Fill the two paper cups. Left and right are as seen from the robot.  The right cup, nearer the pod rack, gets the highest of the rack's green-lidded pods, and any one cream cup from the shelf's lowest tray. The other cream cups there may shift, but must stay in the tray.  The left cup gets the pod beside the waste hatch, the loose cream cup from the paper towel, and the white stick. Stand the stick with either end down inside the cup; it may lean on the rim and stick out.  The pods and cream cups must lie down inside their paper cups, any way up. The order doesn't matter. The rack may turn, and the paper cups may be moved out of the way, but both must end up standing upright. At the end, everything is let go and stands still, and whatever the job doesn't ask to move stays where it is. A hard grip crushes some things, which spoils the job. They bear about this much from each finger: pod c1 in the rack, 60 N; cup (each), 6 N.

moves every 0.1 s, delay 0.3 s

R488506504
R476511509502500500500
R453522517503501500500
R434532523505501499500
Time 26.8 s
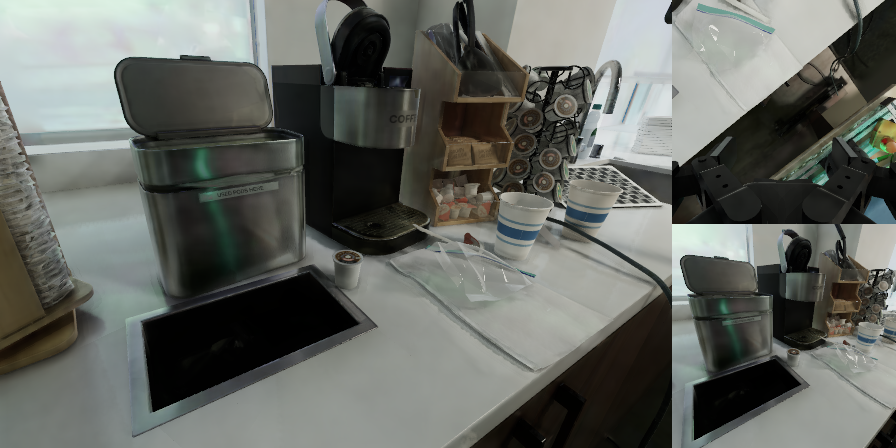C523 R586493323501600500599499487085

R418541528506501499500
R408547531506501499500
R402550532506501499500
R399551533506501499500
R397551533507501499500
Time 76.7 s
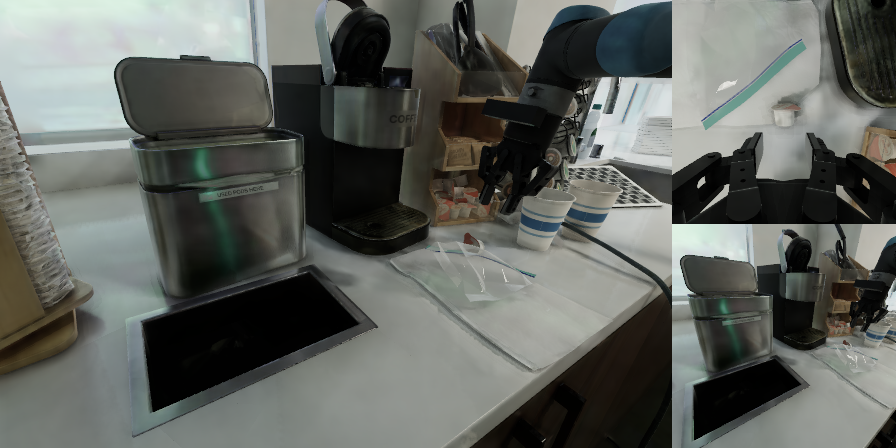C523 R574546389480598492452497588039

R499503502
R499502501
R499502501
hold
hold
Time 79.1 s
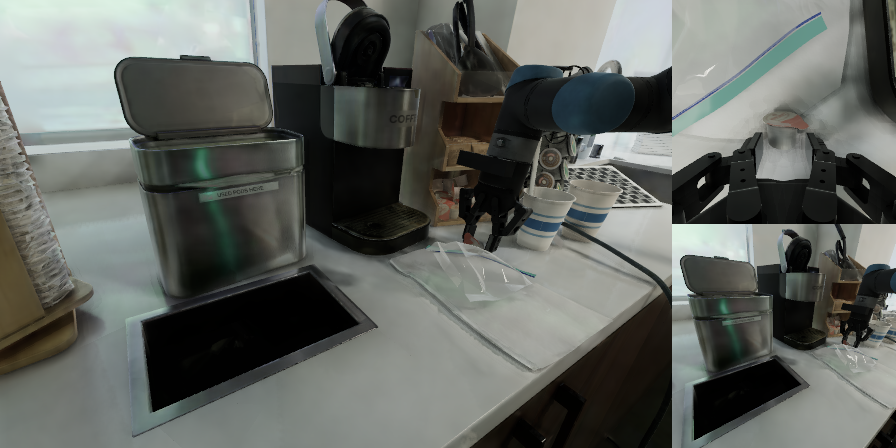C523 R571565389484598490447500585039

hold
hold
hold
hold
hold
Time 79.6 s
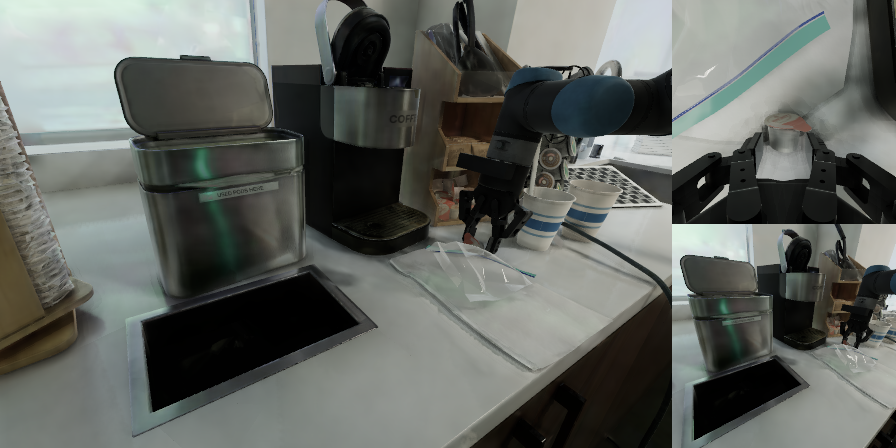C523 R571566388484598489447501585039

R500499501501499500487
R500499501501499500487
R500499501501499500487
hold
hold
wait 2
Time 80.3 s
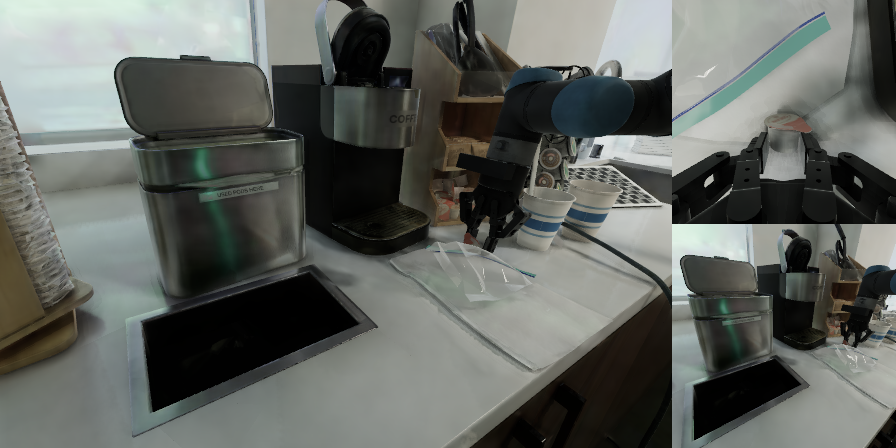C523 R571566388484598489446500584028

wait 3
R502487501
R504475502
R511452502499510500500
R518433502500519500500
R527415500500537500500
R534404498500551499500
R549411503500565499500
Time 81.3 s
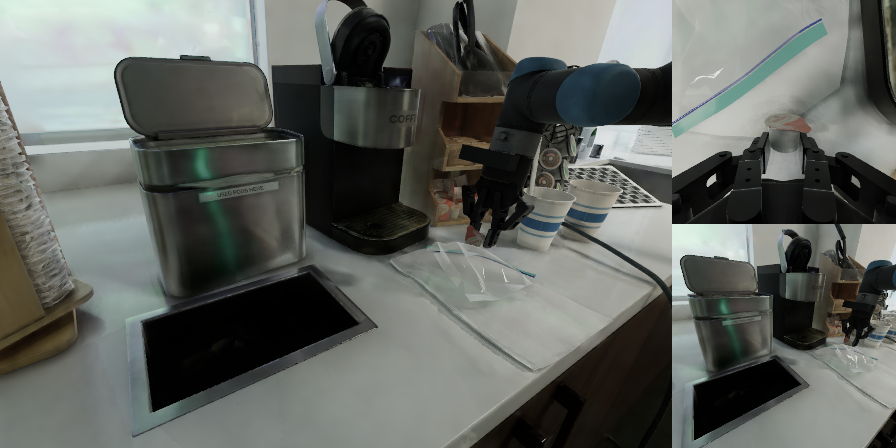C523 R573559388484598490449500586026

R561421508500576499500
R572448518500579499500
R580471525500579500500
R572488525500567500500
R562498523500554500500
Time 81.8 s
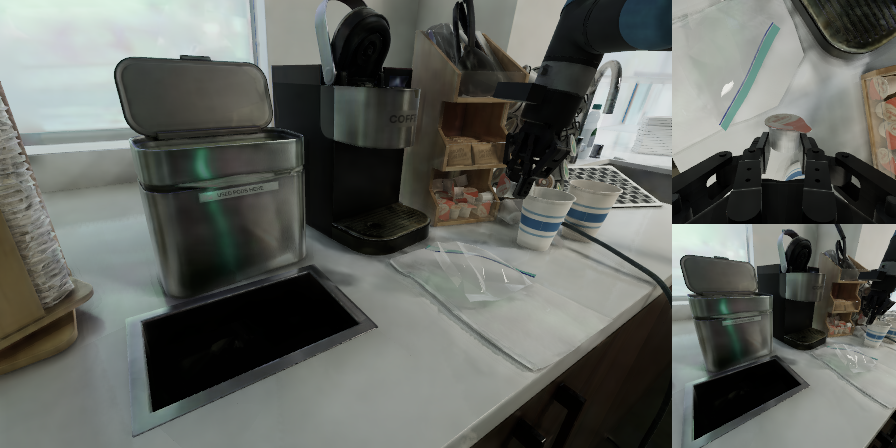C523 R584536389482598500499500600026

R543501516500536500500
R527502510500522500500
R515502506500512500500
R508501503500506500500
R504501502500503500500
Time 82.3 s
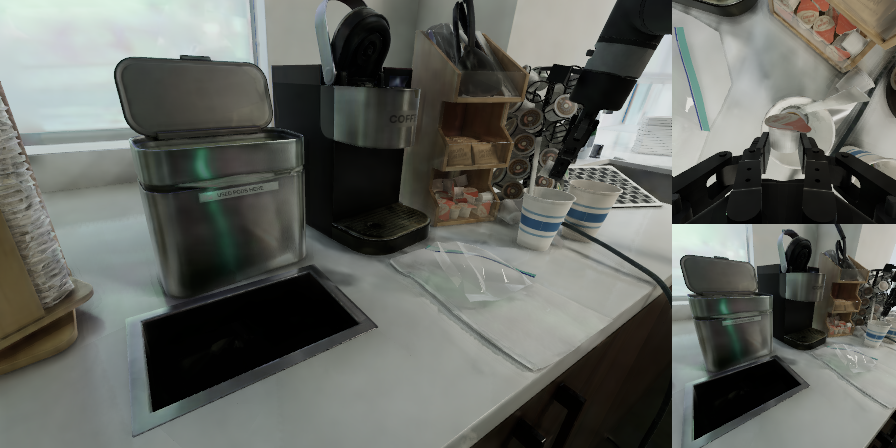C523 R603531395486599510560500580026

R503501501
hold
hold
hold
hold
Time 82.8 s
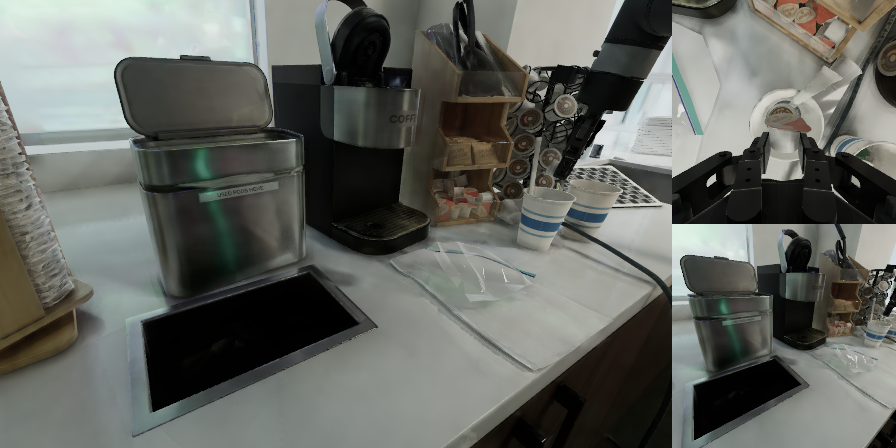C523 R606531395487598512566500575026

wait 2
R498508501
R497515501
R496524502
R495531503
R495531503
R496530503
R497521502
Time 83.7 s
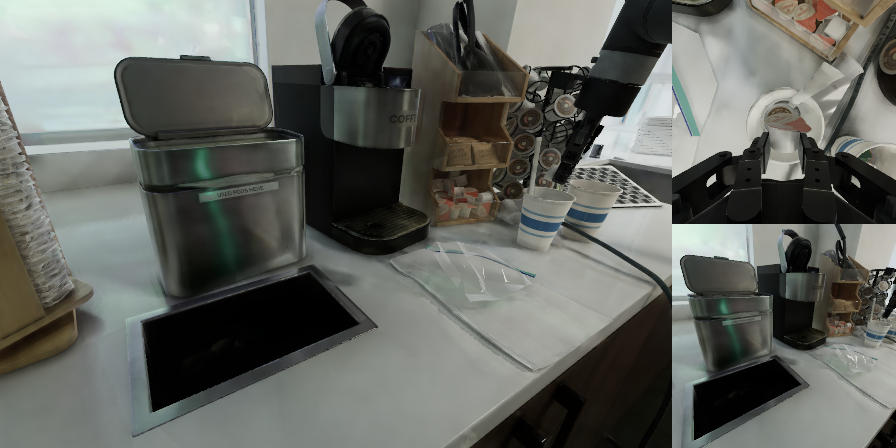C523 R606534396487598511566500575026

R498514501
R498508500
R498504500
R498502500
hold
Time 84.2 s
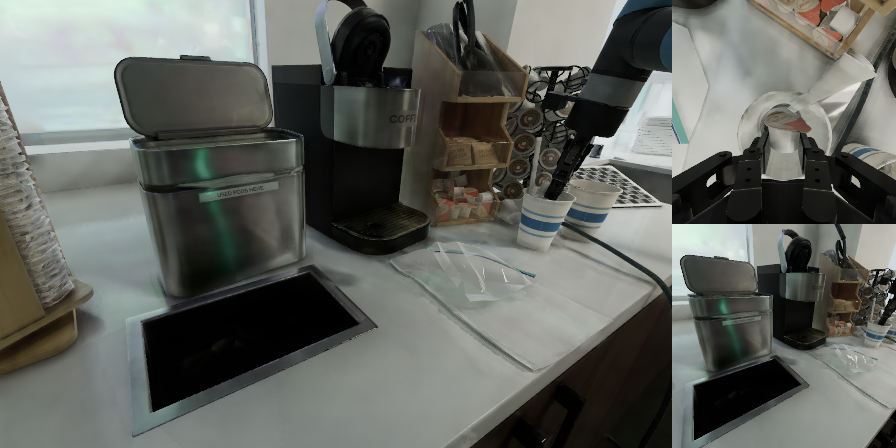C523 R606541397487598511566500575026

hold
R499500500500500500508
R499500500500500500508
R500500500500500500508
R500500500500500500508
hold
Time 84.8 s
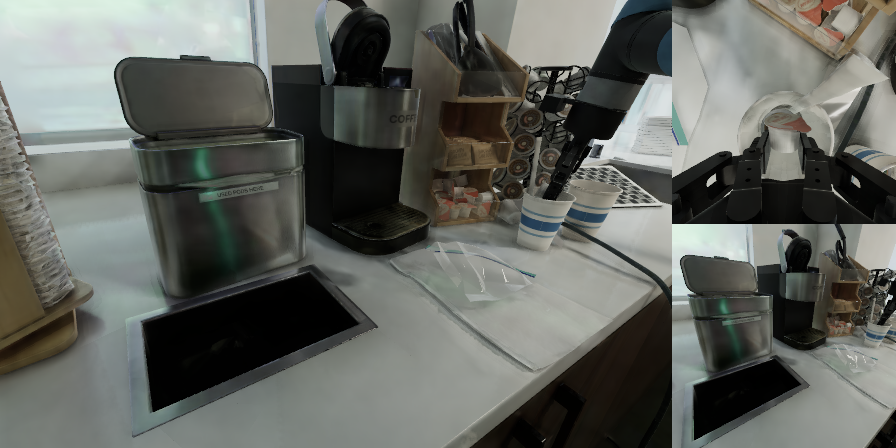C523 R605542397487599511566500575026

hold
hold
hold
R502489499
R503479498
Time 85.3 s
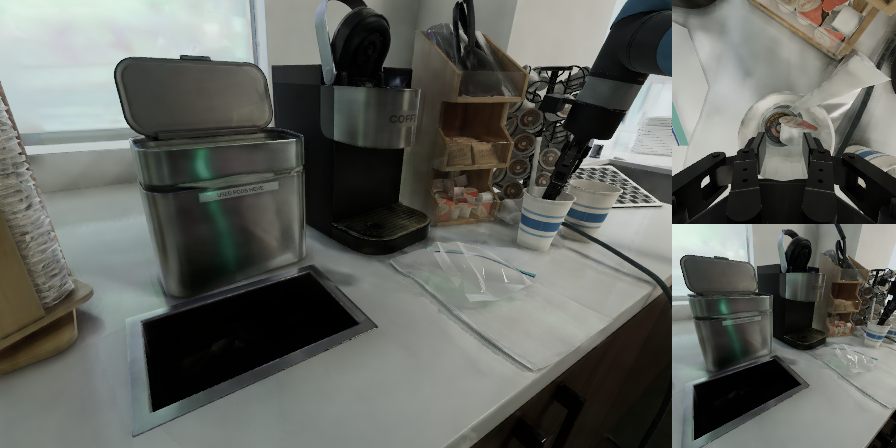C523 R605542397487599511566500575034

R509459490
R515442482
R521436473
R524436465
R522446467
R519456470
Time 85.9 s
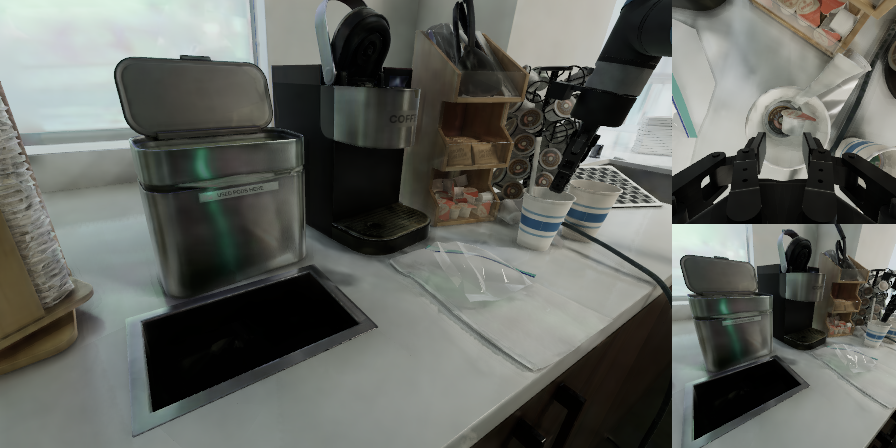C523 R607535395487599511566500575034

R513470479
R508480487
R505488493
R502492497
R501494499
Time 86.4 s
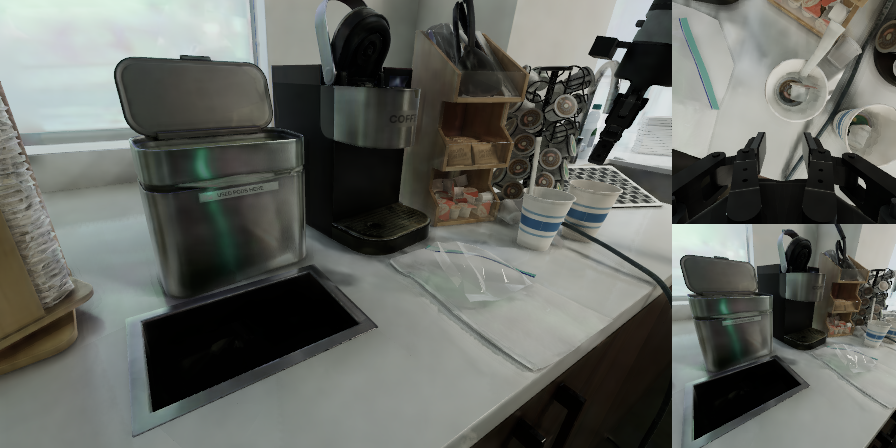C523 R612521385487599511566500575034

R501495499
R500496500
R500497500
hold
hold
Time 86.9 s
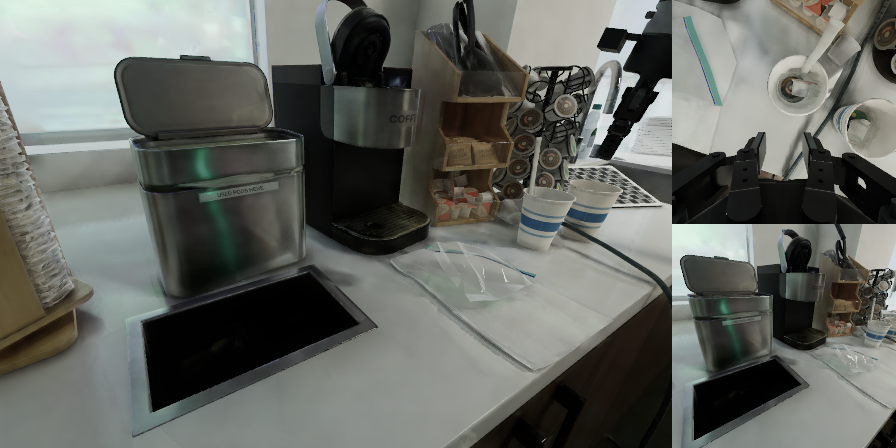C523 R613519384487599511566500575034

hold
hold
hold
hold
hold
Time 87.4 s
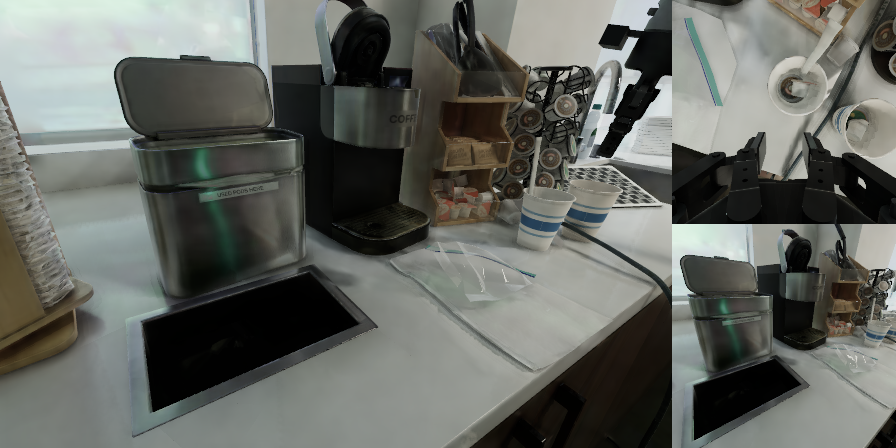C523 R613518384487598511566500575034

hold
hold
hold
hold
hold
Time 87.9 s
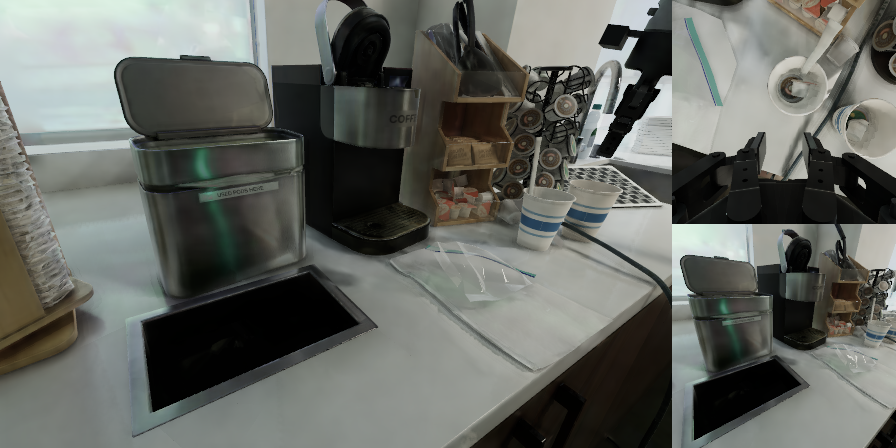C523 R613518384487598511566500575034

hold
hold
hold
hold
hold
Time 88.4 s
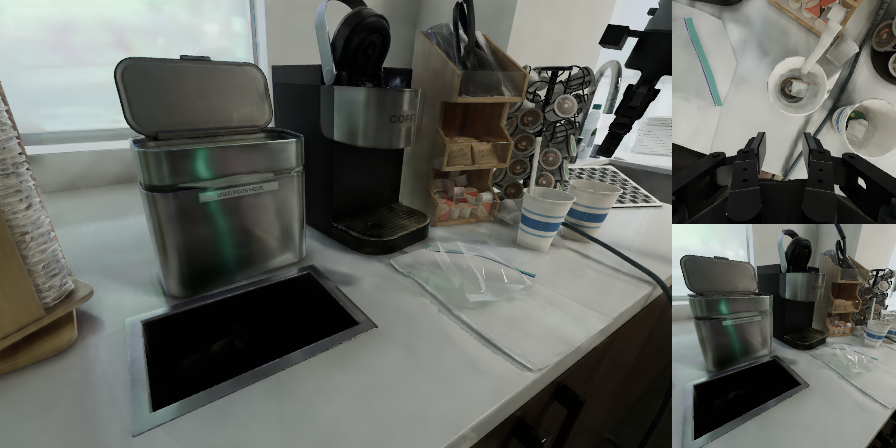C523 R613518384487598512566500575034

done
